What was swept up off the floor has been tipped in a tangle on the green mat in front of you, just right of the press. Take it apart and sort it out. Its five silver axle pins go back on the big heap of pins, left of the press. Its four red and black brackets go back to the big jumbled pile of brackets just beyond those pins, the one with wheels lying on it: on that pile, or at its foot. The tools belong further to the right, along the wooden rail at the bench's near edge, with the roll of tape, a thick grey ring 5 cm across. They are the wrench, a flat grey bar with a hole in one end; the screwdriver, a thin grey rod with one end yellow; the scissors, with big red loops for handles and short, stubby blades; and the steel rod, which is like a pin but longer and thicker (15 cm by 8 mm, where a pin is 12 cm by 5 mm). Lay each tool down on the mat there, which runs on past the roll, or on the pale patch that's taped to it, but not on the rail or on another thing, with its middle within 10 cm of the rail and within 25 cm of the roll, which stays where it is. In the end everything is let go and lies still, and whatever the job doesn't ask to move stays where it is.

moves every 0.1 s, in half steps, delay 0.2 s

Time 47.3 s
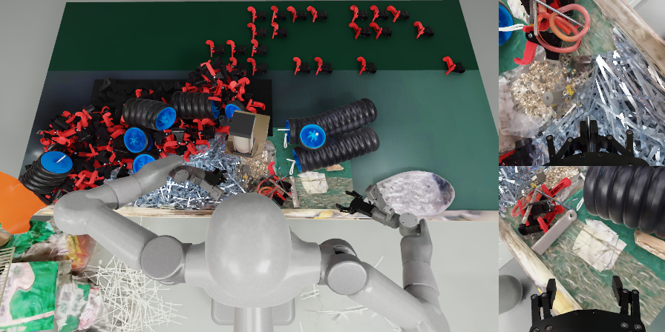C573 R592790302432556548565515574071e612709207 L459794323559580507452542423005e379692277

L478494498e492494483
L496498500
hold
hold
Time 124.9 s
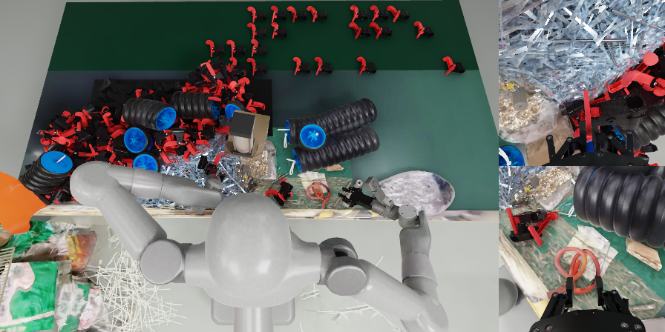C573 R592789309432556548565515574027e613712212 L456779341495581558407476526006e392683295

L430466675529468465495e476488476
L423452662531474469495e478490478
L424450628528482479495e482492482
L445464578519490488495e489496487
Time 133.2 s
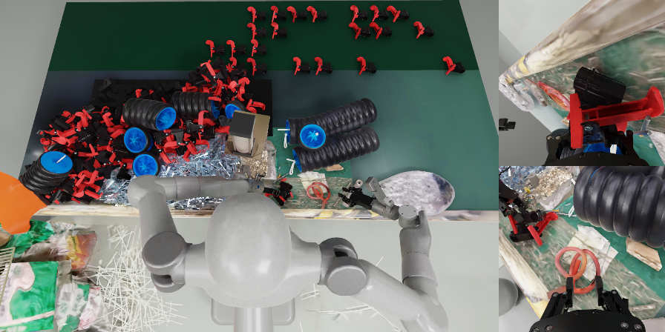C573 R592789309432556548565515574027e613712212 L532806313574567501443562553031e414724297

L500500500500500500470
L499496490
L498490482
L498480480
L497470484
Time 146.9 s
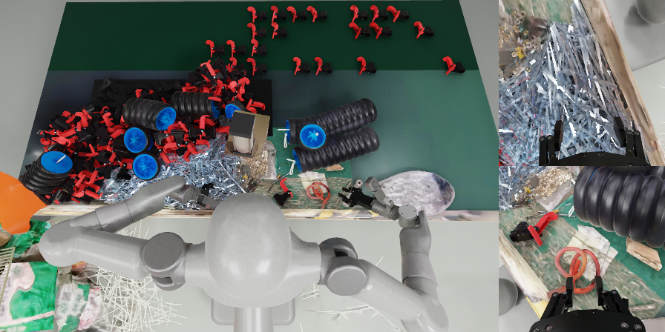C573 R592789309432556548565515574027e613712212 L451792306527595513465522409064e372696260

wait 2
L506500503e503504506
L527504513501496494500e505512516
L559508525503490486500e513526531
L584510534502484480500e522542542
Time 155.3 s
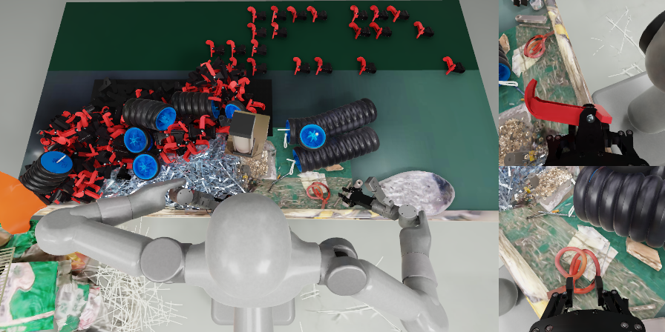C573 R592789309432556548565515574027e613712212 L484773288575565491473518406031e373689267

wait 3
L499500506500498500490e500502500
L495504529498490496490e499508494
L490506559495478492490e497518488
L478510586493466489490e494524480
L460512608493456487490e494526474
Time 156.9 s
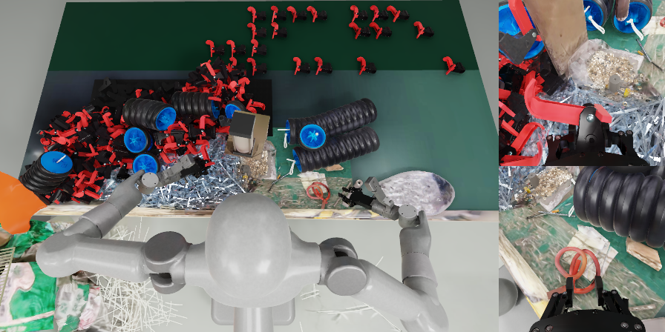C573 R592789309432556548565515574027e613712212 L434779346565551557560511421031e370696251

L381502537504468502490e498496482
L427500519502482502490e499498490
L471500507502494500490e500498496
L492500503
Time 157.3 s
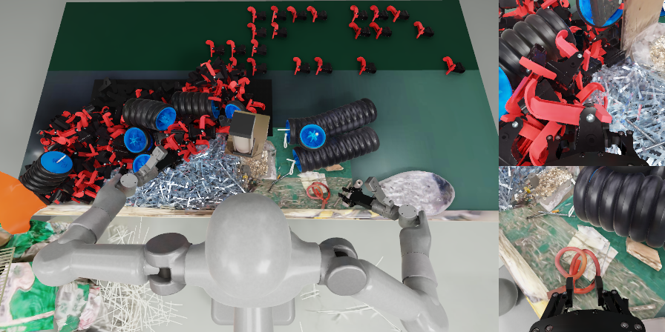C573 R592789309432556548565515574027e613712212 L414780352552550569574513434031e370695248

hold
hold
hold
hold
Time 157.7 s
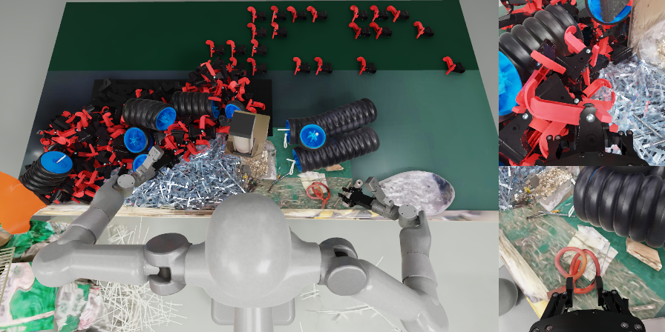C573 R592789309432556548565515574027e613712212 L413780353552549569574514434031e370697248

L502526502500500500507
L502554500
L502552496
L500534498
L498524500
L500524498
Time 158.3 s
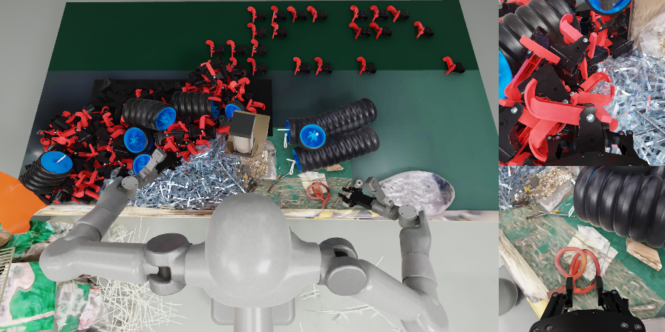C573 R592789309432556548565515574027e613712212 L413788353552550569574514434032e371701250

L500516498498500500523
L500512496498498502523
L498508496498498502516
L499506494498500500505
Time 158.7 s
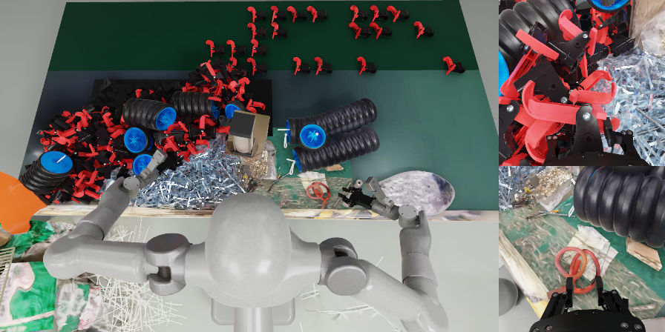C573 R592789309432556548565515574027e613712212 L413790353552549570575514435050e371703251

L498504496
L498504496
L498504496
L491492489
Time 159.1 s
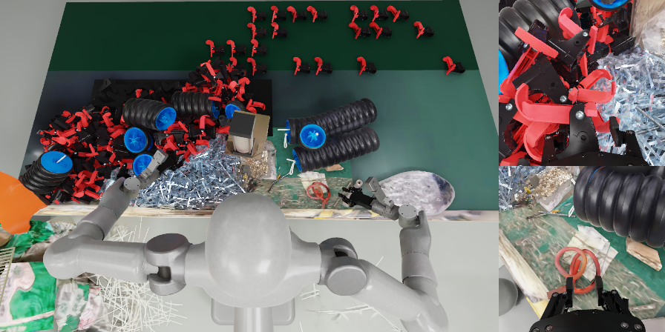C573 R592789309432556548565515574027e613712212 L414790353552549570574514435054e371702251

L486478481
L484458481
L489444487
L491432493
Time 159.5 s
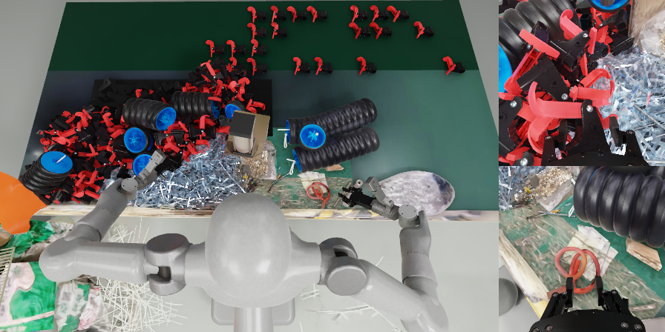C573 R592789309432556548565515574027e613712212 L412784350552550569575513435054e370696248

L493426495
L494456497
L496486500
hold
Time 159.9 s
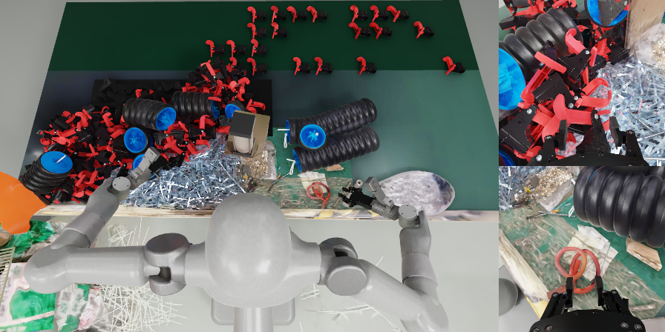C573 R592789309432556548565515574027e613712212 L411774349552550570575514435054e369690244

hold
L531506493496508500500e500506504
L618520471490530499500e502524520
L719526439486556497500e508546543
L784518399484578502500e514556567
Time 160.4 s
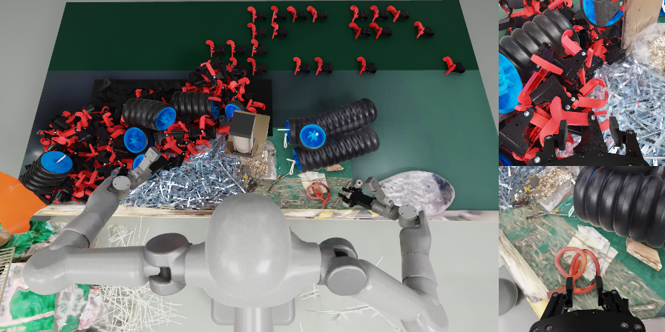C573 R592789309432556548565515574027e613712212 L427778344561554558564510423054e370694249

L791496366491592511500e524552588
L755476345502596522500e534540601
L692470345513590529500e540522605
L628472367521578530500e541506599
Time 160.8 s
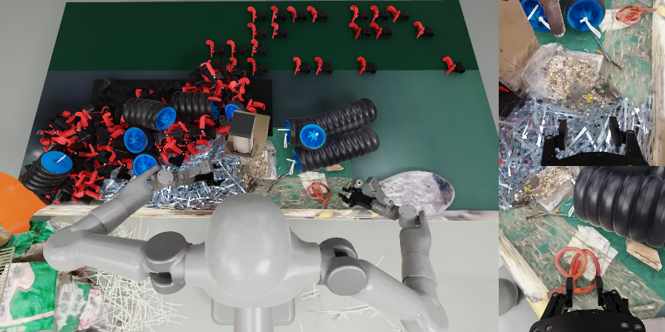C573 R592789309432556548565515574027e613712212 L476779319575564513511508401054e374701261

L573480403523560526500e538494579
L535486444516534517500e525492548
L512494479507512505500e510496519
L504498496
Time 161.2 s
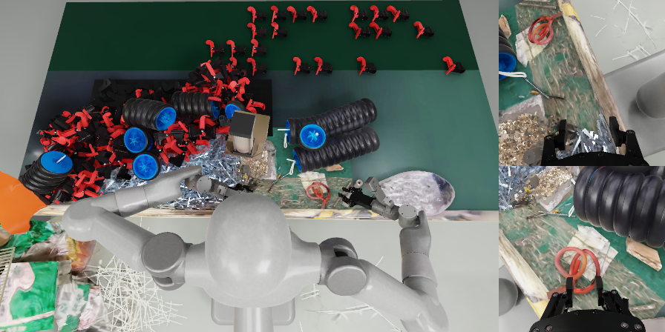C573 R592789309432556548565515574027e613712212 L494775298563577492466518408054e380702276

hold
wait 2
L507502505e505504506
L522510520500494496500e513514513
L542522542499484490500e524528522
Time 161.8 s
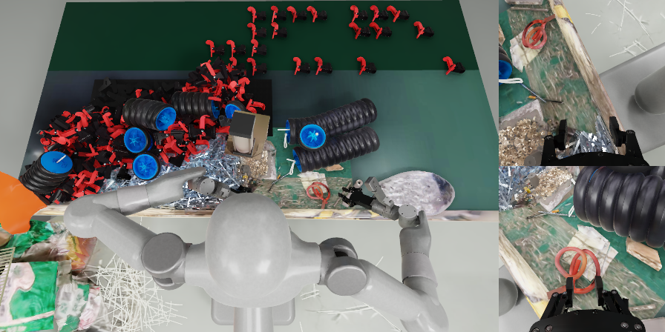C573 R592789309432556548565515574027e613712212 L495775298563577492466519408054e383704280

L562532556497476486500e535544529
L575542567496470482500e547558532
L583552574496464482500e559570531
L587562574492460483500e569578526
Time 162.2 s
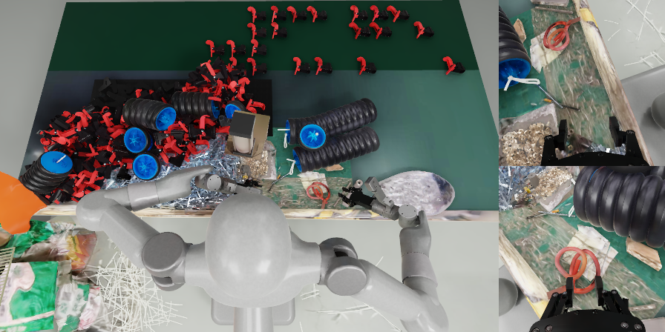C573 R592789309432556548565515574027e613712212 L509782312572570506487521403054e391713285

L587568572493456485500e578582517
L579574567491454487500e581584504
L569576552489454489500e582580494
L556576541489454493500e579572486
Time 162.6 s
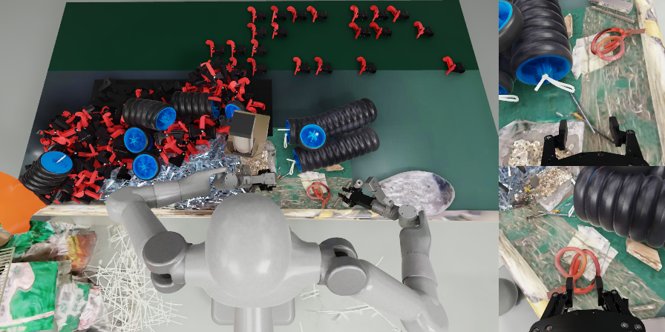C573 R592789309432556548565515574027e613712212 L525796328573562527522516404054e405728287

L545572526488460497500e575562483
L534564515490466499500e564550480
L523550508492474501500e548536481
L514530499494486501500e529522487
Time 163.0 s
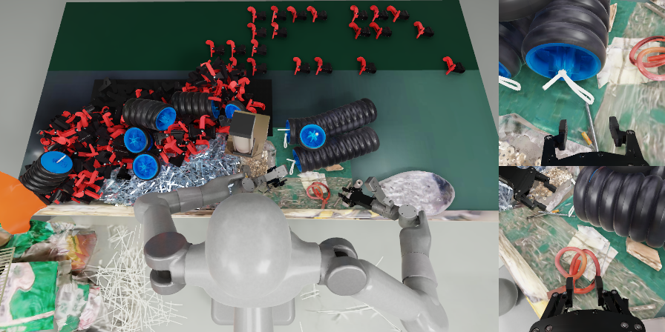C573 R592789309432556548565515574027e613712212 L534809334565563542548509413054e418739285

L504512500496494500500e510508495
L498504500
hold
hold
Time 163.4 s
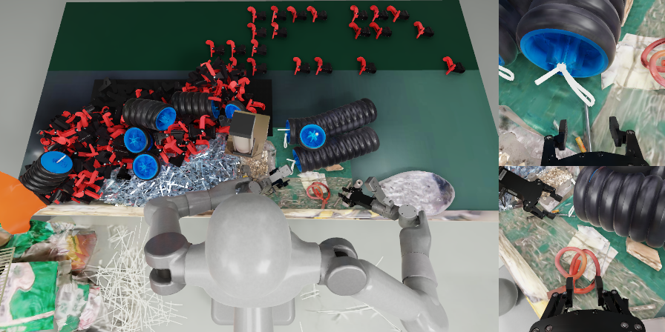C573 R592789309432556548565515574027e613712212 L535812334563565544552508415054e422742284

hold
L500504502500498500494
L502508502500500500494
L504510502500500500488
L504510500500500500491
L504512498500500500488
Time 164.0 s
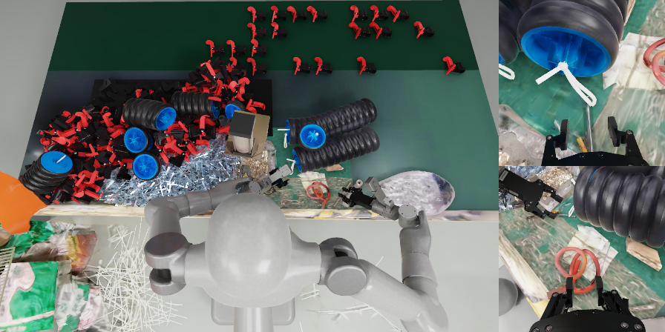C573 R592789309432556548565515574027e613712212 L535813335562565544552508415047e423742284

L502512498500502500491
L504512498500502500488
L504512500500500500491
L506512501500500500492
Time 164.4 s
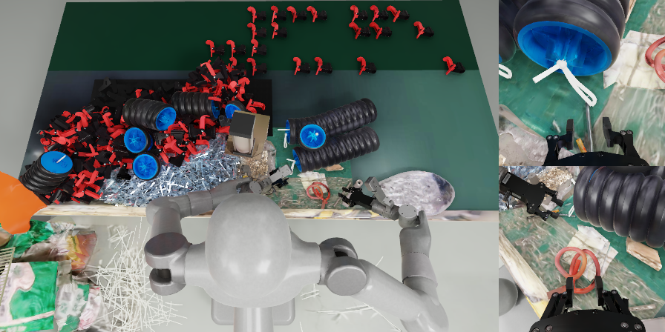C573 R592789309432556548565515574027e613712212 L535815335562565544552508415033e424742284

L508512501500502500495
L510512503
L513512505
L508508503500500500485
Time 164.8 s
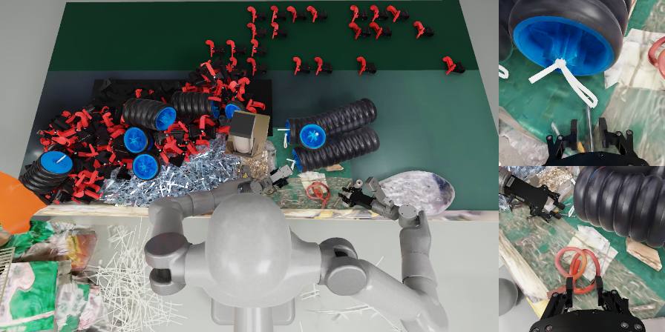C573 R592789309432556548565515574027e613712212 L537817336562565544552508415026e426743284

L504506500500500500485
L502506500500500500487
L502504498500500500494
L502504496
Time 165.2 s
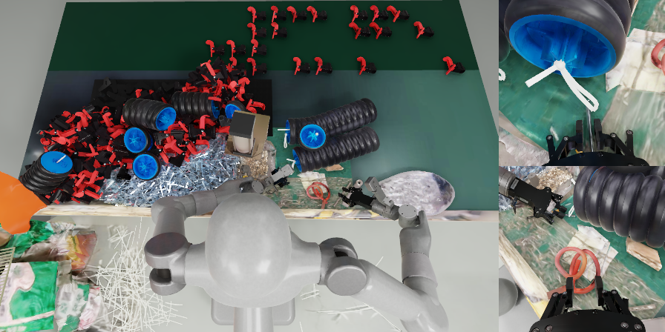C573 R592789309432556548565515574027e613712212 L537819336562565544553508415011e428743284

L500504496
L500504498500502500493
L500504498500502500493
hold
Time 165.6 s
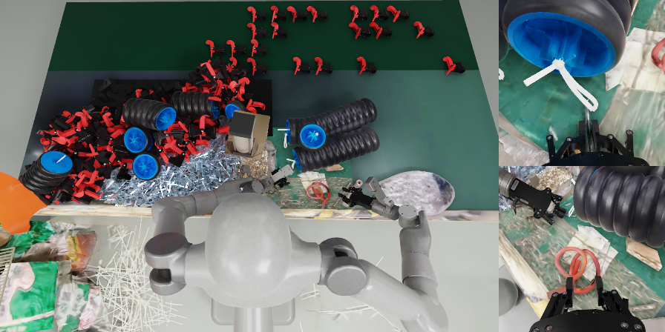C573 R592789309432556548565515574027e613712212 L538819336563564544552507415004e428743284

hold
hold
L491498495
L485494489
L477484488
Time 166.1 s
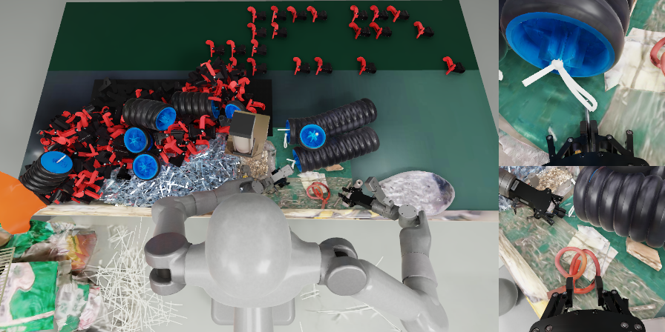C573 R592789309432556548565515574027e613712212 L537819336563564544552507415004e427743283

L474480484
L483466492
L494452497
L500462504
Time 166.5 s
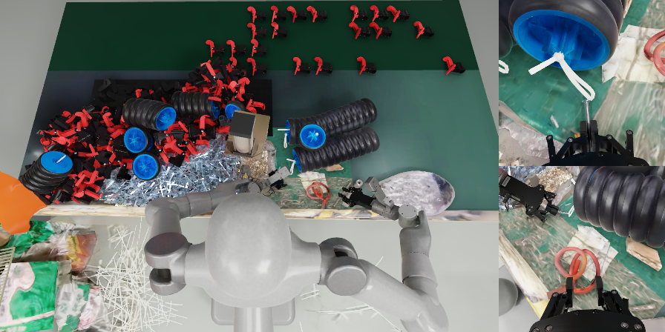C573 R592789309432556548565515574027e613712212 L533815333562565543551507415004e422742283

L498486504
L496498502
hold
hold
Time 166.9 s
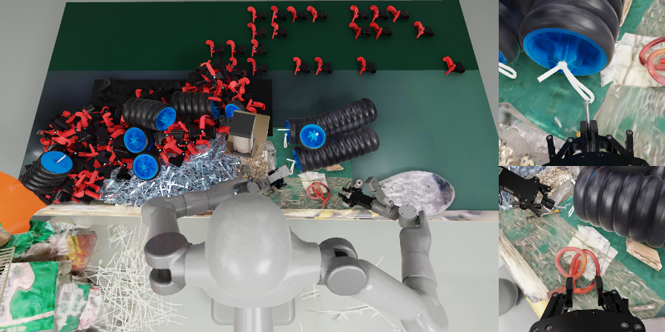C573 R592789309432556548565515574027e613712212 L533810333563565543551508415004e420741283

L498498504
L498498504
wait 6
L496500496500502498496e492496501
L483496488500506496496e475482508
L463494473499512494496e452462519
L438492462497518490496e430440523
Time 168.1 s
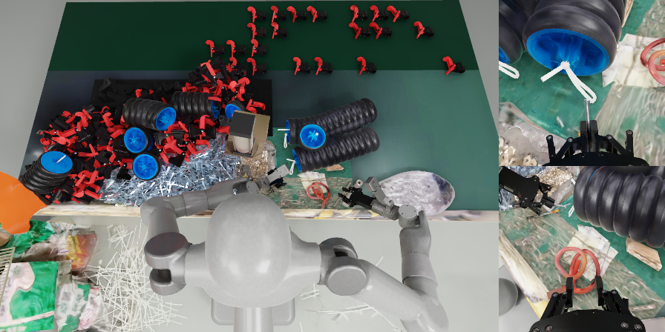C573 R592789309432556548565515574027e613712212 L531809331566563542550506413004e415737285

L411488454493518489496e413422518
L389482450489512489496e406410509
L378470447485506485496e407402497
L375458450482498482496e410400482
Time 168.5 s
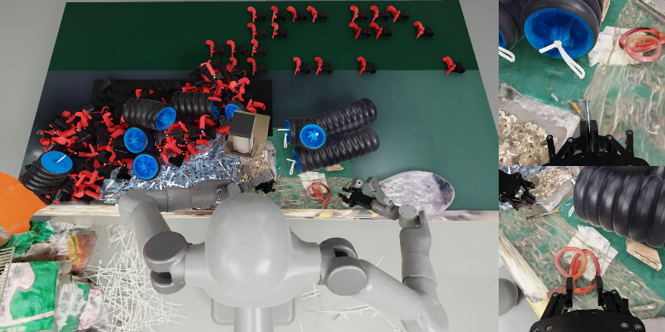C573 R592789309432556548565515574027e613712212 L512806321576558530541494409004e399722286

L381446457482490480496e419406468
L398438465484486479496e432416458
L419438475488484479496e446432457
L442446483492486483496e462452461
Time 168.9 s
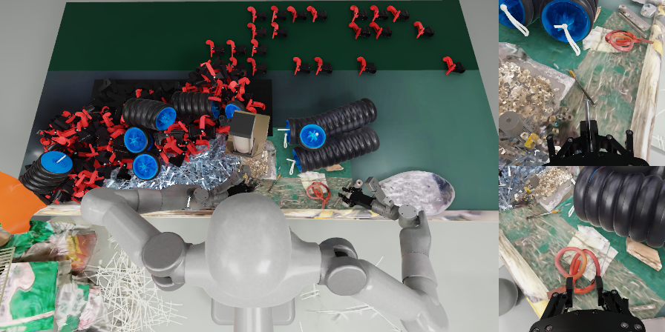C573 R592789309432556548565515574027e613712212 L492795314581550529544478413004e386707282

L467468489495490490496e477472474
L489486495498496496496e491490491
L500496496
hold
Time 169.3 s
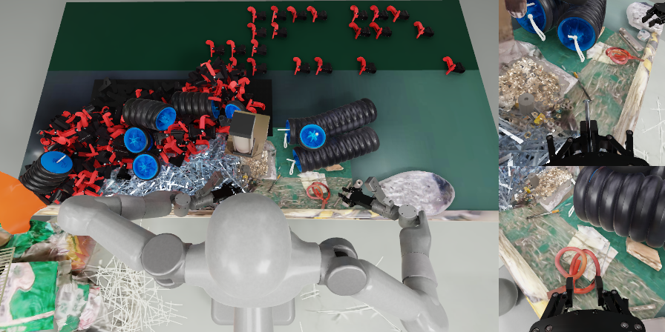C573 R592789309432556548565515574027e613712212 L484788312583545534549471418004e379699277

hold
hold
L483506516504502504496e498498496
L436522562515506515496e491492485
L372536617523508530496e483486473
